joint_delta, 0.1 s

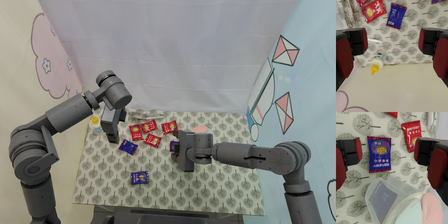R joints 20 104 131 77 -88 30 5, 491 -8 89, 46 21 -86, 88 -1 47, 106. L joints -59 96 -143 65 29 94 45, 485 280 267, 7 12 -99, -99 13 -6, 106. Camera 37 11 1261, 49 3 -87, 6 -100 0

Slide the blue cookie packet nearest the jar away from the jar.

R461478543478491542476499
